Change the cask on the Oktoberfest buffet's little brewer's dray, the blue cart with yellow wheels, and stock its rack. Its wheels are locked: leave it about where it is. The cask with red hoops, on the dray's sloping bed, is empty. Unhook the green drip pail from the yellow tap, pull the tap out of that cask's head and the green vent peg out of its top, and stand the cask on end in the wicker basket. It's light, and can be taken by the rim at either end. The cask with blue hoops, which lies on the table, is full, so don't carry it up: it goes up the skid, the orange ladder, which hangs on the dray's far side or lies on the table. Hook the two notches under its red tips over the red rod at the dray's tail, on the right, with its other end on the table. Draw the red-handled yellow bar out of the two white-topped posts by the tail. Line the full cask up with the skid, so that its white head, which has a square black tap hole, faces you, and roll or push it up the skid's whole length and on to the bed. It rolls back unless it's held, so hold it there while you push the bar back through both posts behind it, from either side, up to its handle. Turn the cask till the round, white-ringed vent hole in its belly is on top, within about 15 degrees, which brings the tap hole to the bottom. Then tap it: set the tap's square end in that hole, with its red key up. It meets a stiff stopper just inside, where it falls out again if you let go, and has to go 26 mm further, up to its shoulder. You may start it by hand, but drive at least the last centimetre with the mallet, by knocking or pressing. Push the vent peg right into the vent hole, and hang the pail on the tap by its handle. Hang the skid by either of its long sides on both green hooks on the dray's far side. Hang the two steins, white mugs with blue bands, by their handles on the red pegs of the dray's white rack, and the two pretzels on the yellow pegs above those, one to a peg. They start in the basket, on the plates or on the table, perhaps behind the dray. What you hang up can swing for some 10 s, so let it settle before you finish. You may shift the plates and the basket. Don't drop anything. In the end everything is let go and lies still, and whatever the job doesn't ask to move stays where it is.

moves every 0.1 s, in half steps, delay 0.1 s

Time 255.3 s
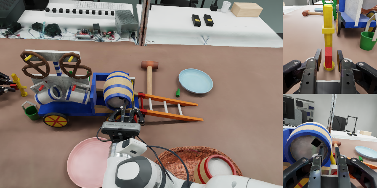C548 R504644367508496600598484492026e598587267 L373673401597522507507501400030e356578326

hold
hold
hold
hold
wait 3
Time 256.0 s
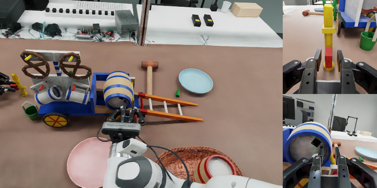C548 R505645367508496600598483492026e598587267 L373673401597522507507500400030e356578326

hold
R502498498498502500474 L500502502500500500470
R502498498498502500474 L500502502500500500470
R502498498498502500475 L500502502500500500471
R502498498498502500491 L500502502500500500487
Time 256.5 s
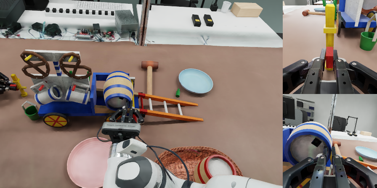C548 R505645367507496600598484492008e598587267 L373673401597522507507500400012e356578326

R502498498498502500492 L498502500500500500488
R502498498498502500492 L498502500500500500488
R502500498498502500492
hold
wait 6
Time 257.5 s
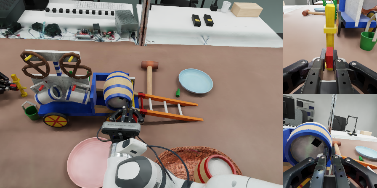C548 R505645367508497600598484492008e598587267 L373673401597522507507500400012e356578326

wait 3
R500496500501500490492
R500492500502500480492
R498488500503500470492
R496486500503500464492
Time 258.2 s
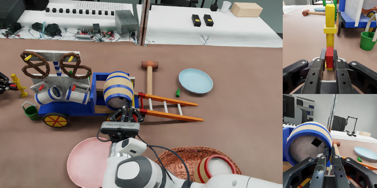C548 R505644366508497600597477491008e598586267 L373673401597522507507500400012e356578326

R496486500506500460492
R494486501506498458492
R494486501506498456492
R492486501506498456492
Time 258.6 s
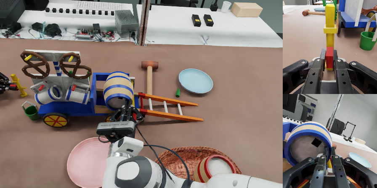C548 R504642366507494600590458491008e598586268 L373673401597522507507500400012e356578326

R492486501506498456492
R490486501506498458492
R490488501506498458492
R490488501506498456492
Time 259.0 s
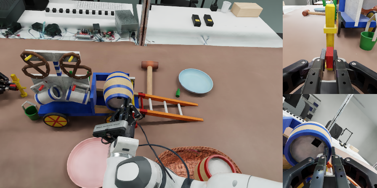C548 R502639366506491599579440490008e598585268 L373673401597522506507500400012e356578326

R488490501504498456492
R488490501504498456492
R488490501504498456492
R486492501504498456492
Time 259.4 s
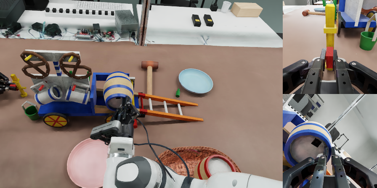C548 R501638366503489599565424489008e598585268 L373673401597522506507500400012e356578326

R486494501506498458492
R484494503506498458492
R484494503504498456492
R484496503504498456492
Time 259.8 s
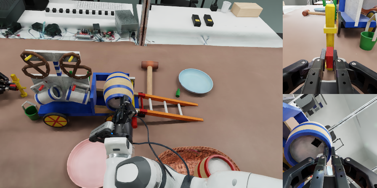C548 R499636366501486599547413488008e598584269 L373673401597522506507500400012e356578326

R484496503504498456492
R484498503504498456492
R482500502504498456492
R482500504504498456492
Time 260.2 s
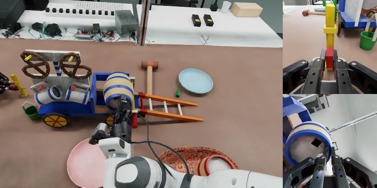C548 R497635365498485599528405486008e598584269 L373673401597522506507500400012e356578326

R482502504504498456492
R482502504504496456492
R482504504504496454492
R482504504504496454492
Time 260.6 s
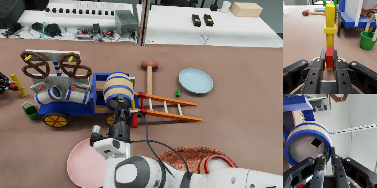C548 R494635365494485599507401485008e597583270 L373673401597522506507500400012e356578326

R482506504504498454492
R482506504504498456492
R482508504502498456492
R482508504502498456492
